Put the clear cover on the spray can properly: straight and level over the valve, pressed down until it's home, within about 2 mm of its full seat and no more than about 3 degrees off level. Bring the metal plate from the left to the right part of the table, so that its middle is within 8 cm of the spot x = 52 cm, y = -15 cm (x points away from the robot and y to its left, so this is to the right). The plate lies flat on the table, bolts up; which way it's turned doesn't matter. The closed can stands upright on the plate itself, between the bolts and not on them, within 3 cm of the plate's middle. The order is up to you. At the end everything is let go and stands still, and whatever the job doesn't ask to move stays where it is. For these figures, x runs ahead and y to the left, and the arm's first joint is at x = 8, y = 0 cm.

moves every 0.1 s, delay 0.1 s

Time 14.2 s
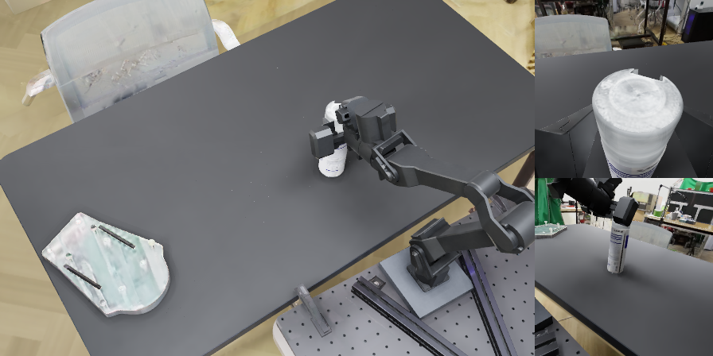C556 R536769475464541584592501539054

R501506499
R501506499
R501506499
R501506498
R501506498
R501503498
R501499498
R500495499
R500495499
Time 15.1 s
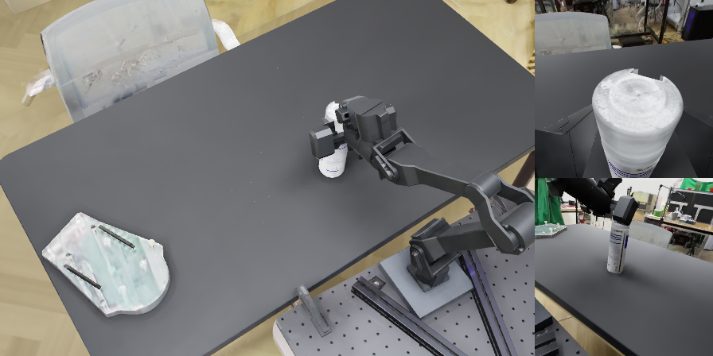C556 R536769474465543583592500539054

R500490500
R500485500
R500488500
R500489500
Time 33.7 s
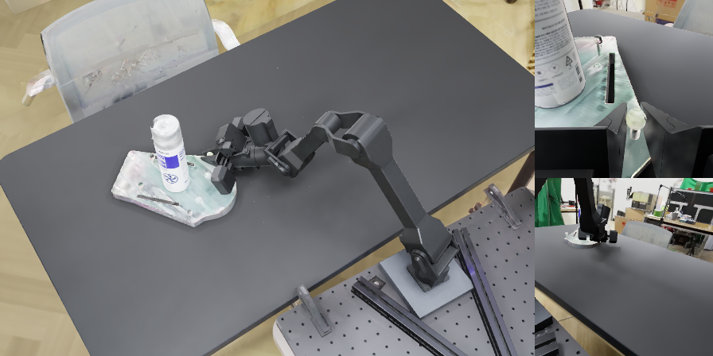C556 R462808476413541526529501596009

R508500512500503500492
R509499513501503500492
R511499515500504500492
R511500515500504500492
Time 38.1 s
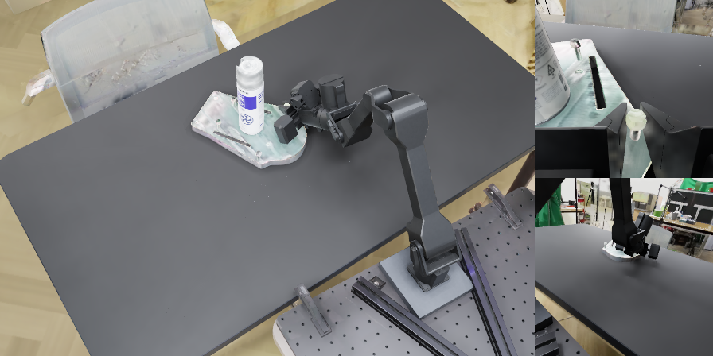C556 R507808514431542560566501575008

R516500507500504500492
R516499507500504500492
R516499507500504500492
R513500506
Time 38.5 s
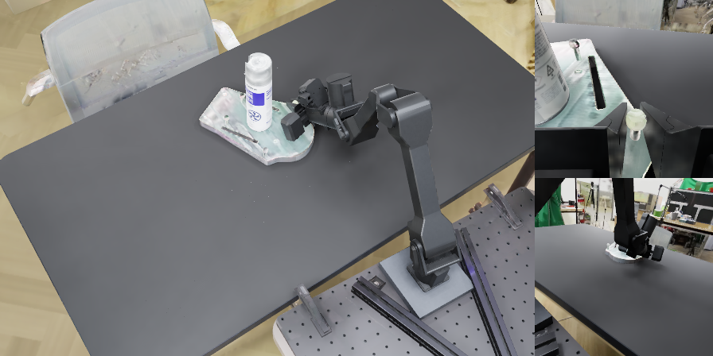C556 R513808517434542563569501572008

R513499506501503500492
R514500505500503500492
R516499506500504500492
R517499506500504500492
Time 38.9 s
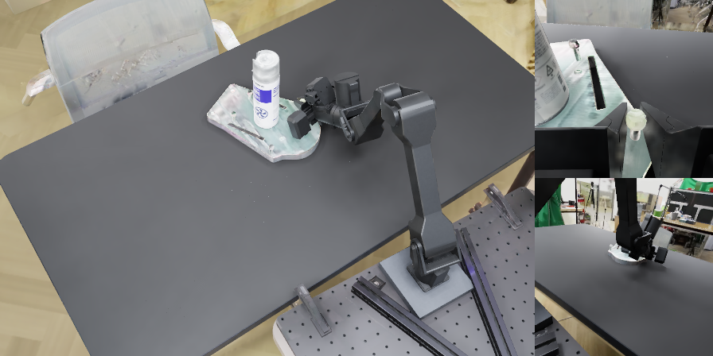C556 R518808518436542565572501570008

R517500506500504500492
R513500505500503500492
R513500504500503500492
R515500504500504500492
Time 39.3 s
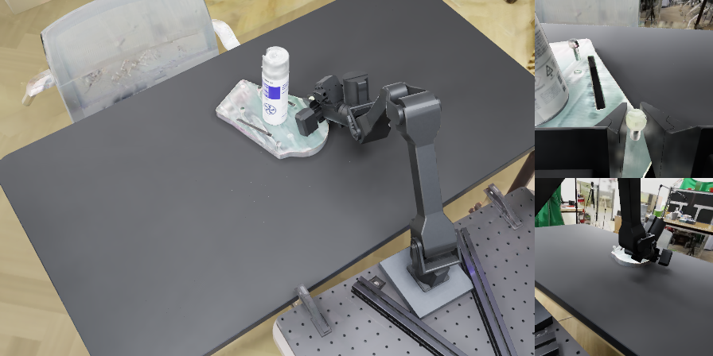C556 R523808520439542567574501567008

R517499504501504500492
R517499504500504500492
R517500504500504500492
R513500504
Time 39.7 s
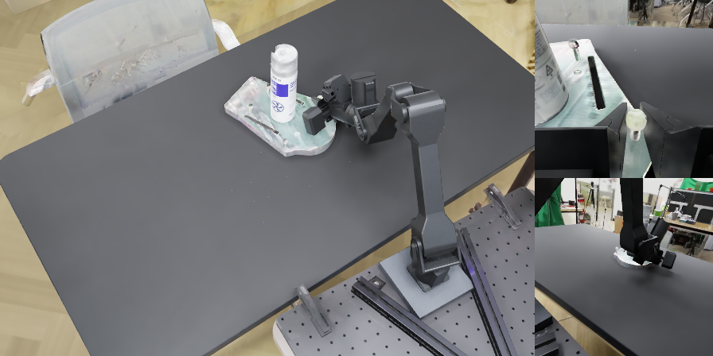C556 R529808521442542570577501563008

R514499503500503500493
R515499503500504500492
R517500502500504500492
R517500502500504500492
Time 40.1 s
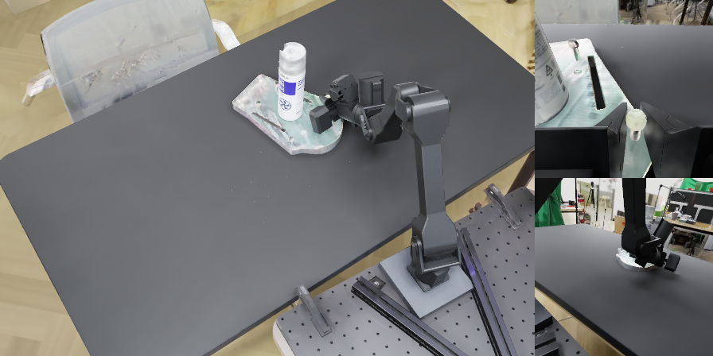C556 R534808522445542572580501560008

R517499503500504500493
R513499503501503500493
R513500501501503500493
R515500501500503500492
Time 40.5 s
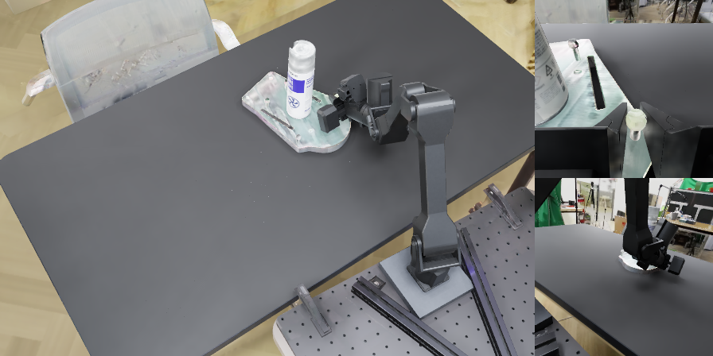C556 R539808522448541575582501557008

R517499501500504500492
R517499501500504500492
R517499501500504500493
R514500502500503500492
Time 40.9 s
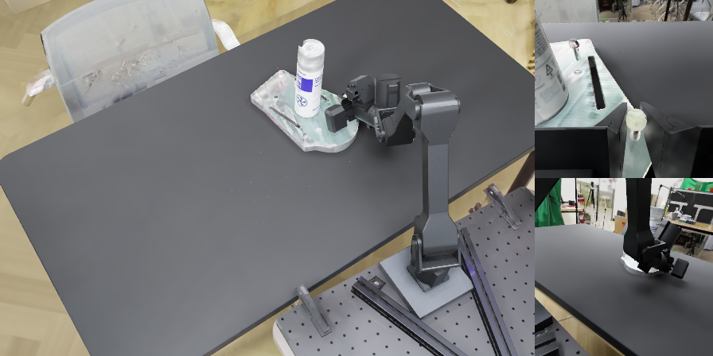C556 R545808522451541577584501554008

R514500501500503500492
R514499499501503500493
R517500499500504500493
R517500499500504500493
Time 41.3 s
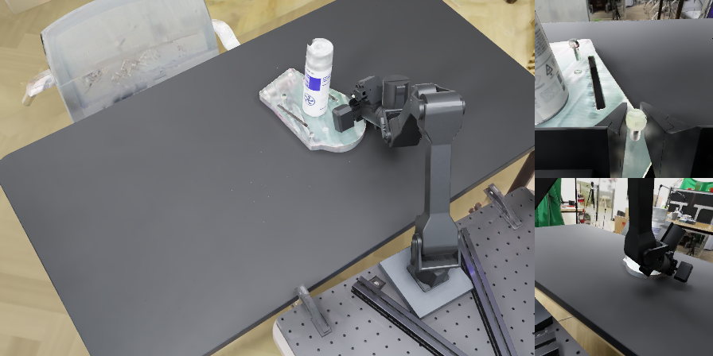C556 R551808522454541579587501550008

R517499499500504500493
R514499499500503500493
R513500499500503500493
R515500498500503500493
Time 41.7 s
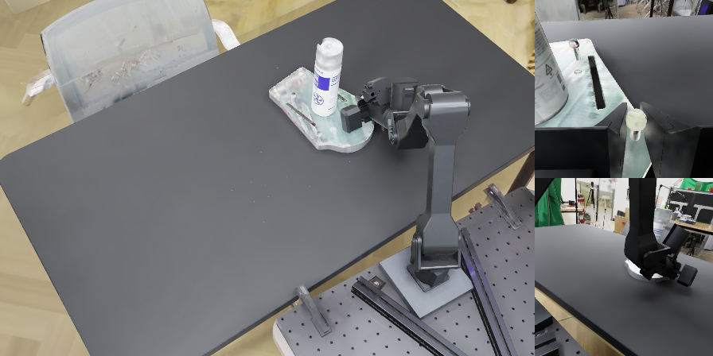C556 R556808522457542580588501547008

R516499497500503500493
R516499497500504500493
R516500497500504500493
R513499498501503500493
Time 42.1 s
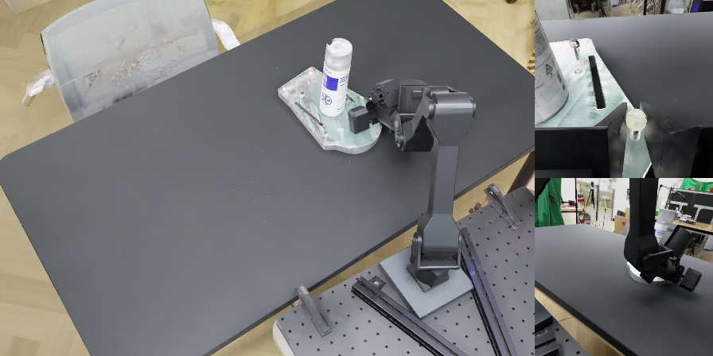C556 R561808520460542582590501543008

R513500497501503500493
R514500496500503500493
R516500496500504500493
R515500496500504500493
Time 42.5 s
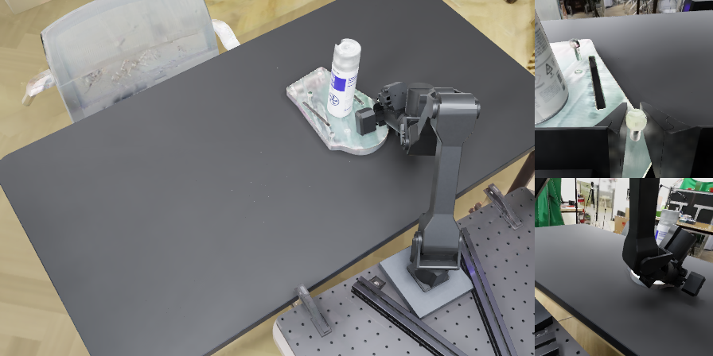C556 R566808519464541584592501539008

R513499496500503500493
R512500496500503500493
R509499498
R507499498
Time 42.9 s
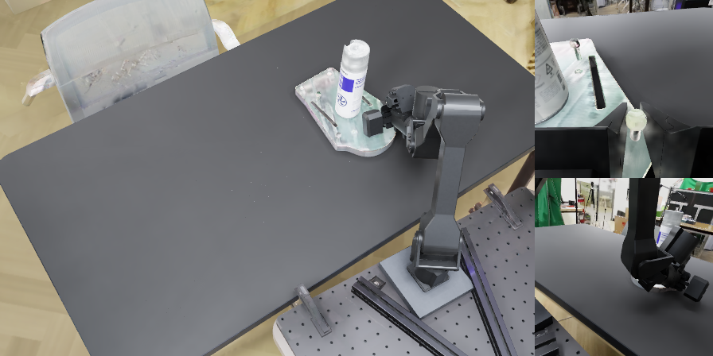C556 R571808517467541585593501536008

R508499497500502500493
R509500497
R508500498500502500493
R507500497
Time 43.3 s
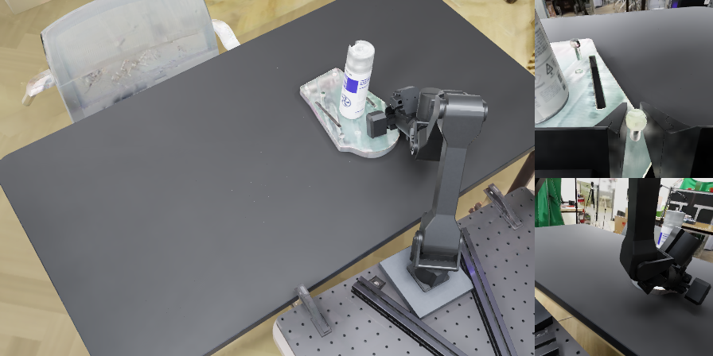C556 R574808516469541586594501534008

R507499498500502500493
R507500498
R506499498500502500493
R505499498
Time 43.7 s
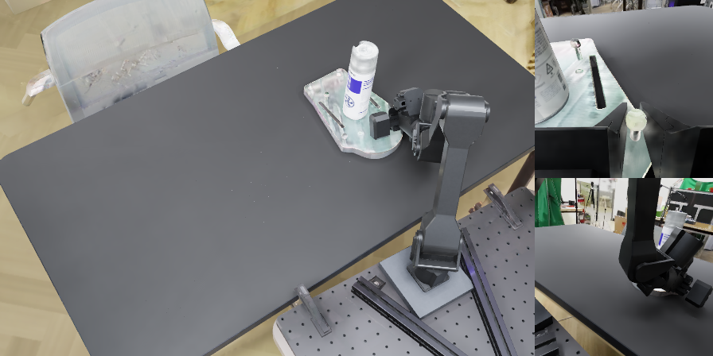C556 R576808515470542586595501532008

R505500498
R506500498500502500493
R506500498
R506499499
